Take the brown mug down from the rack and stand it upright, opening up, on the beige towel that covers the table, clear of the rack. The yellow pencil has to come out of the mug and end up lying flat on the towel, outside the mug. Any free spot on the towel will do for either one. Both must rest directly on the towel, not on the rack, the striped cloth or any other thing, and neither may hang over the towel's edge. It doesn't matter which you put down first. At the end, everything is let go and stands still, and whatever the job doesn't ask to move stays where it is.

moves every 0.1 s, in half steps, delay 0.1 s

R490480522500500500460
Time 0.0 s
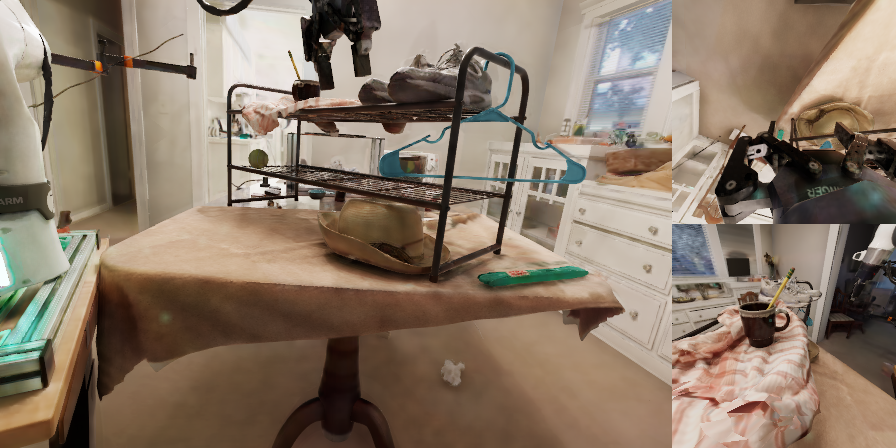C514 R500484373523597503450509586089e369392362

R482460544500500500460
R470434577501502502460
R457410599501502502462
R452398614501504502471
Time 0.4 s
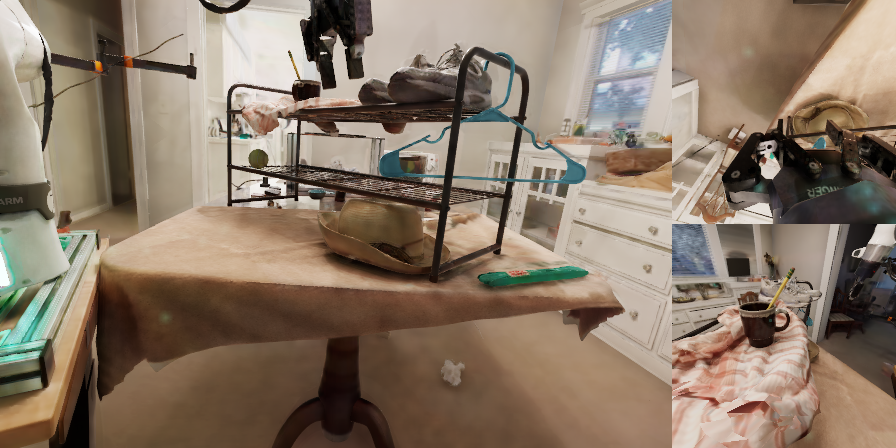C514 R498479382523597503450509586059e367393362

R450396617503504501481
R454410608504504502490
R460424595502504503500
R467436584502504503500
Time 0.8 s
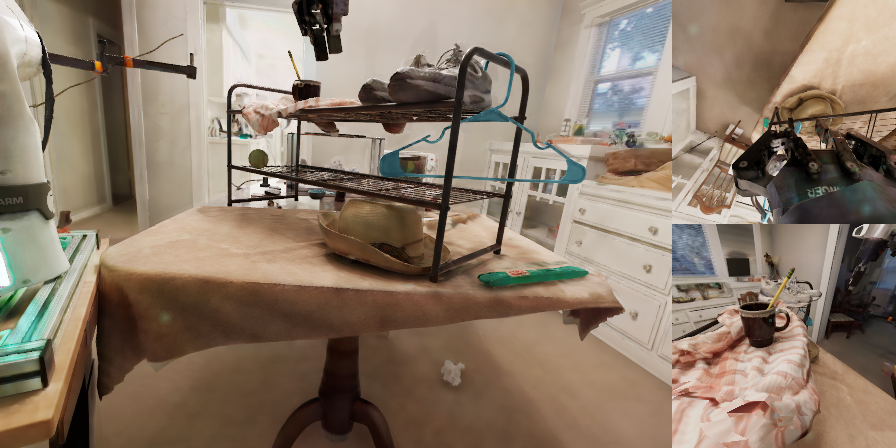C514 R492465399523597503450509586040e362393362

R476456557502504503500
R479458557503504505500
R478458563503506505500
R474452577503506505500
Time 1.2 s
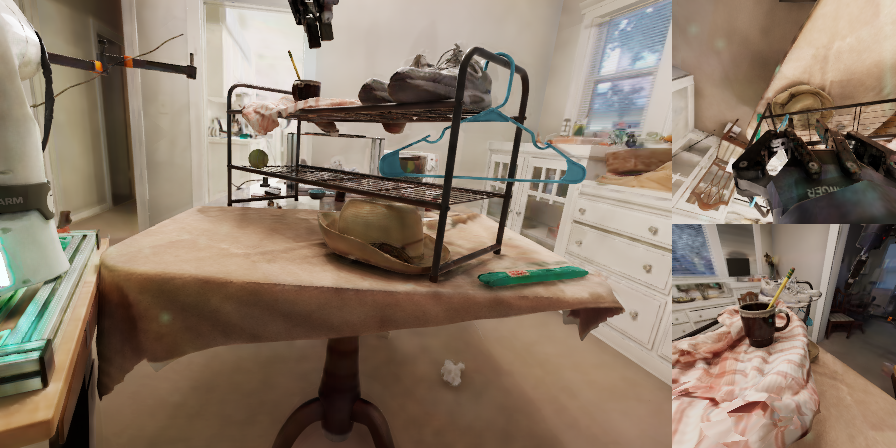C514 R489460409523597503450509586040e361394362

R480462564500504504500
R482464570500504504500
R484464573501504506500
R483462583501504506500
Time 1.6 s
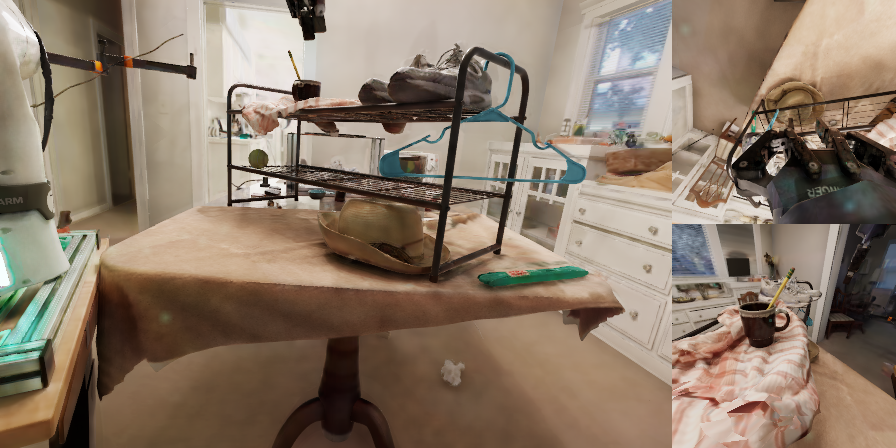C514 R485454420523597504451508587040e362393364

R487468567501504506500
R487468571501504506500
R488468576501504506500
R485466587501504506500
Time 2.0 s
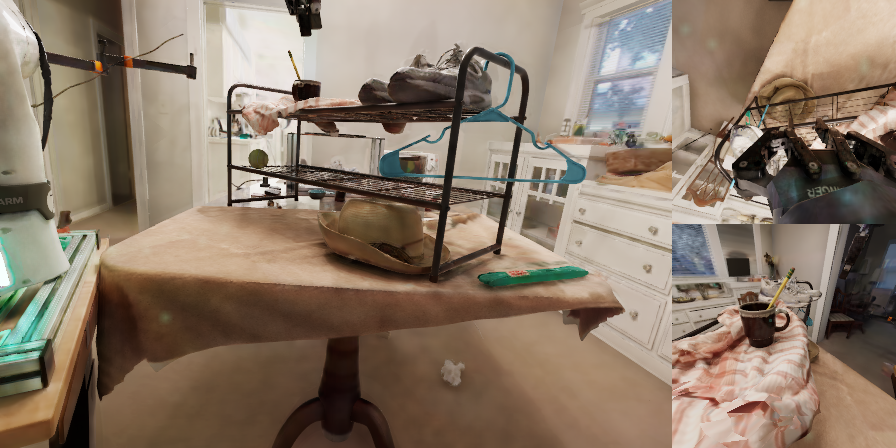C514 R483450429522597504451508587040e365393366

R489472570501504506500
R489474575501504506500
R489474577501504506500
R486472588501506506500
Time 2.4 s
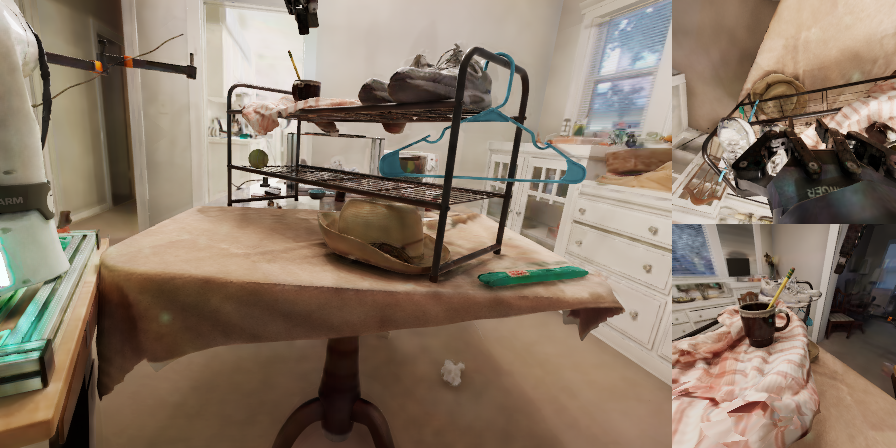C514 R481447440522597504452507587040e368392369

R488476573500504507500
R489478577500504507500
R491480581500504507500
R490478591500504504500
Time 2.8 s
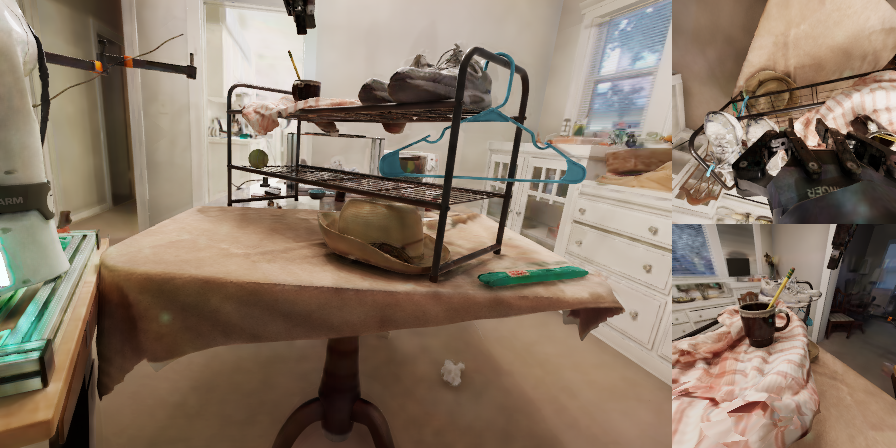C514 R479444451521598504452506588040e372392372

R493482572500504504500
R492482575499504505500
R493482577499504505500
R493482589498506504500
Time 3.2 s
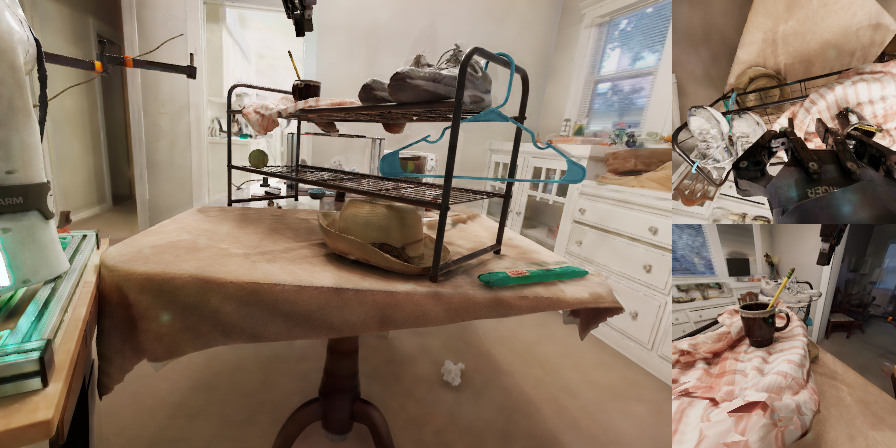C514 R477443463520598506452505588040e378392376

R496484570498504504500
R498488574497504502500
R500488577497504502500
R500488589497504502500
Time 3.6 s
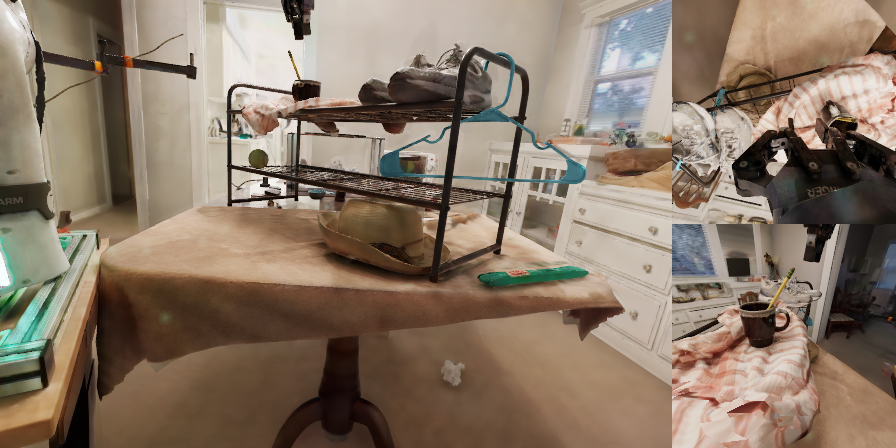C514 R475442474519598506453504588040e383392381

R501488570497504502500
R503490573497504502500
R503490578497506502500
R503490589497506502500
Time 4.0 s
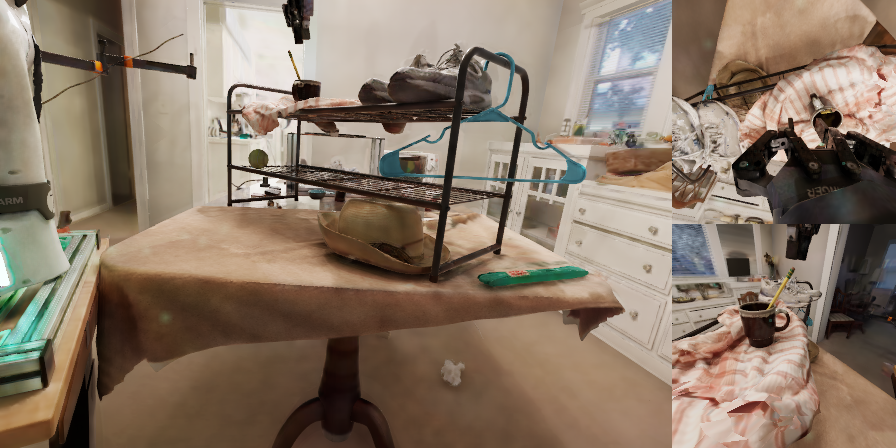C514 R474441486518598506453503588040e390394387

R503492573
R502494576
R504494572
R504492572
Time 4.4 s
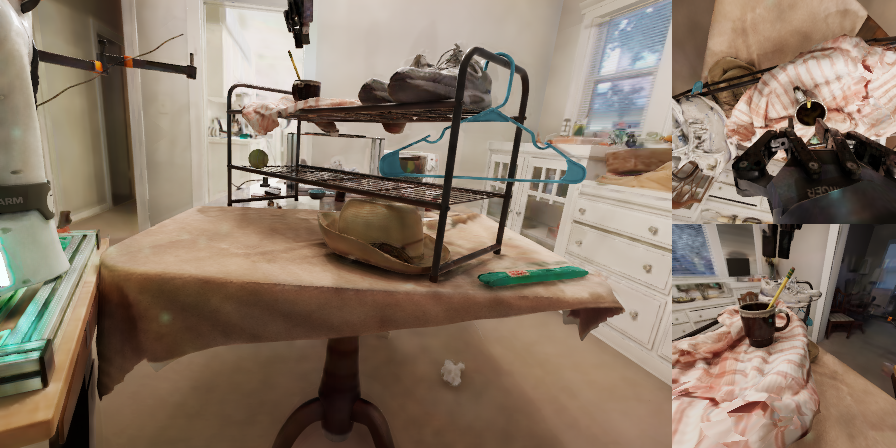C514 R473441497518598506453504588040e397397394

R503490566
R504492552
R504492542
R505492535
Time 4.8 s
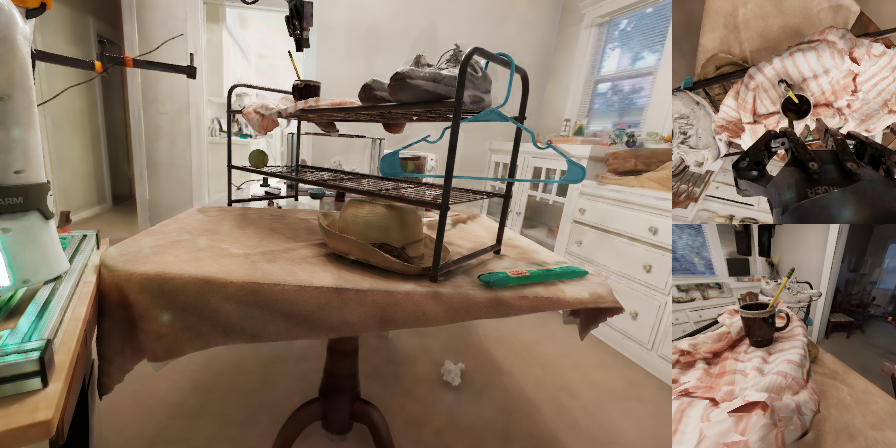C514 R472442506518598505453504588040e401400400

R504490530
R504490526
R503492524
R504492521
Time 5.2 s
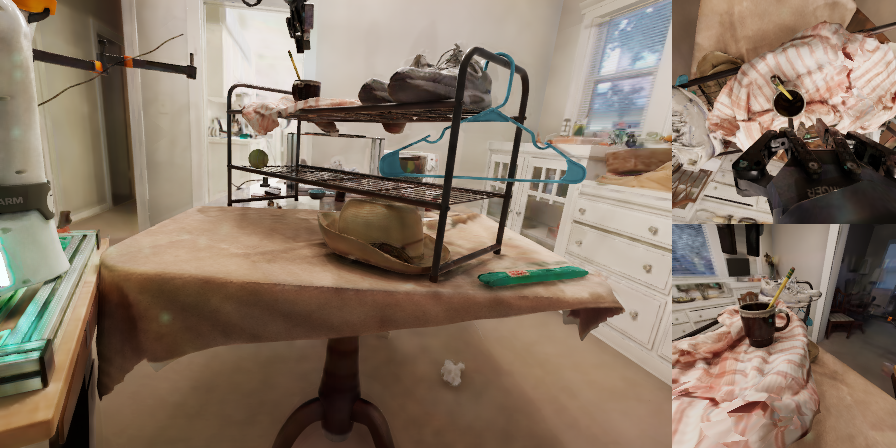C514 R472441510517598505454503588040e404403404

R503494520
R502494518
R503494512
R501494506
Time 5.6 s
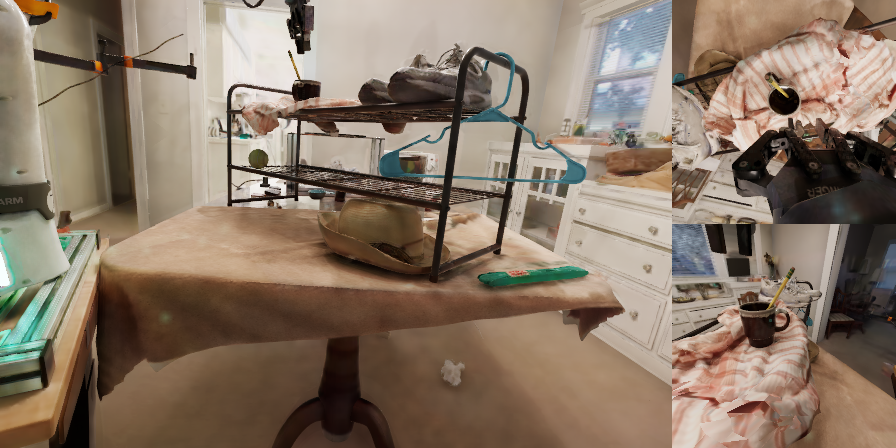C514 R472441513517598505454503588040e405405407

R503494501
R502494499
R502494496
R501494497
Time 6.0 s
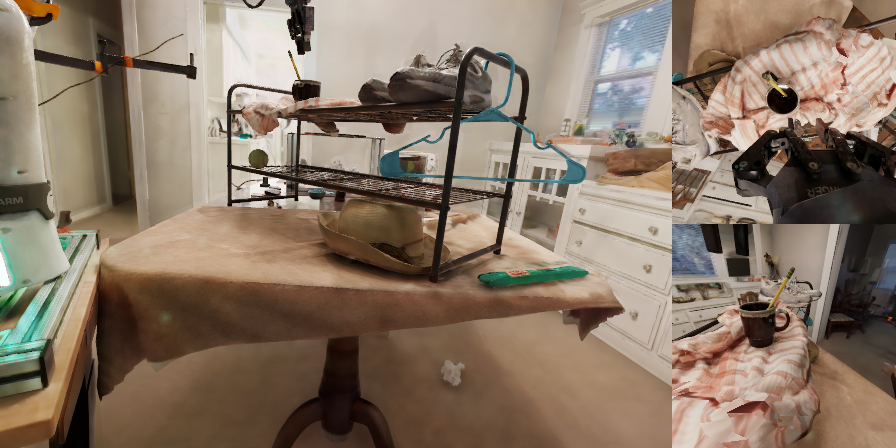C514 R472441513517598505454503589040e406405408

R502494499
hold
hold
hold
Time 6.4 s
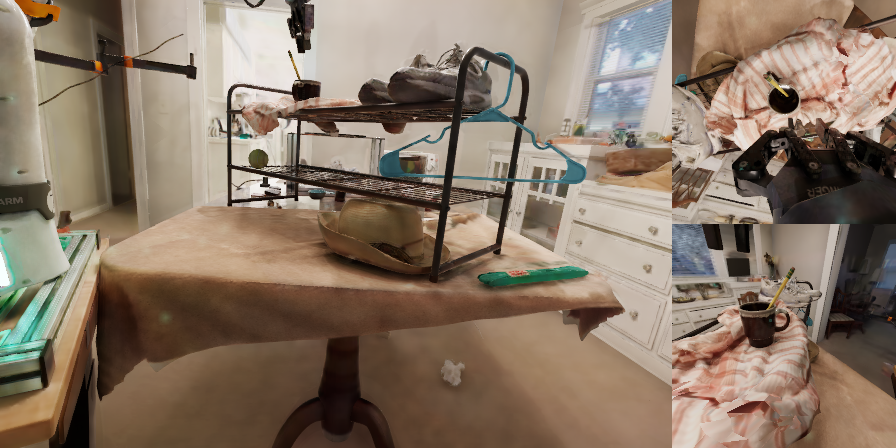C514 R473440513518598504455504589040e406406409

hold
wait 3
R497522499499500505500
R497544499496500509500
R497572502493500516500
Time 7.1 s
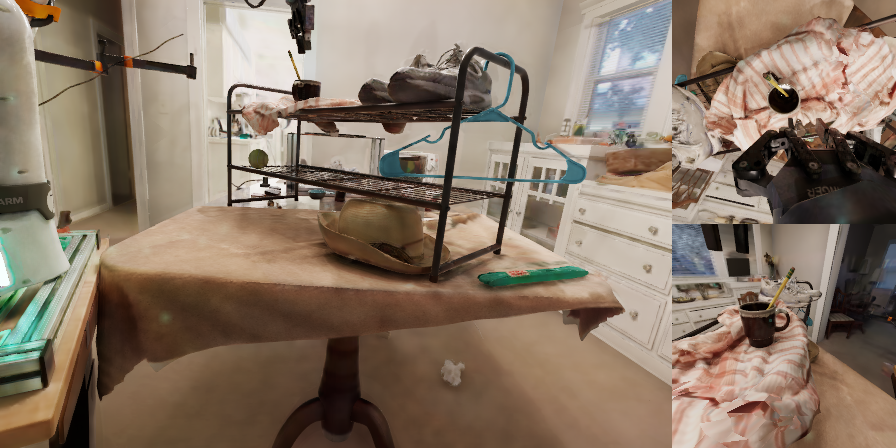C514 R473442513517599503455505589040e407407410

R495592503491500524500
R494586501493500523500
R496578500495500519500
R499564498499500514500
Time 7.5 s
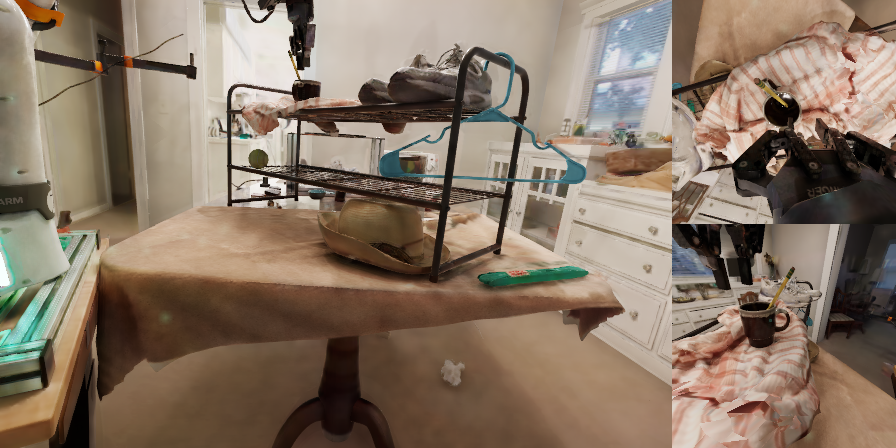C514 R472455513509600498455506589040e410410412

R498552497501500513500
R497544495502500511500
R498534497502500508500
R499530498503500505500
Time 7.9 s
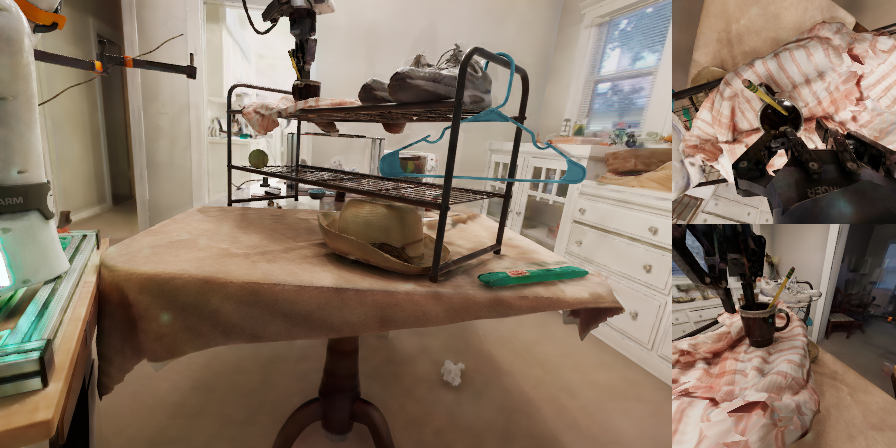C514 R472461513504600495455506589040e412412413

R500528500505500504500
R501526502507500503500
R503526501507500503500
R503526501508500502500
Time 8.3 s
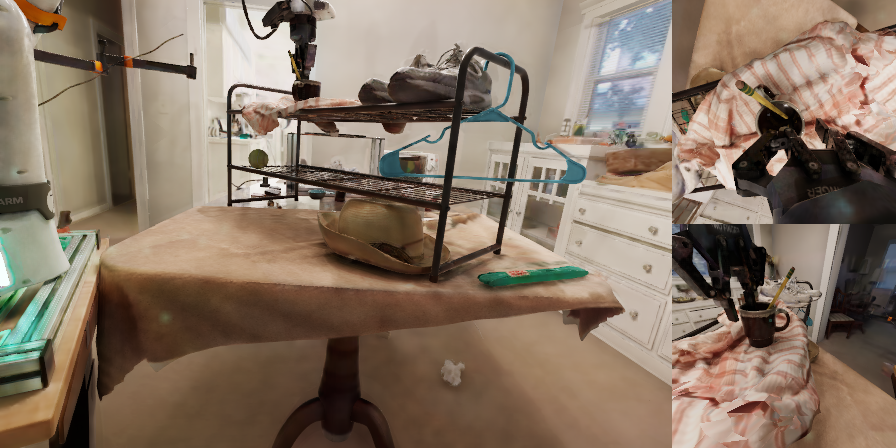C514 R472465513504600494455507589040e412412413

R502526499508500502500
R501520497507500503500
R500512493507500503500
R499506494507500503500
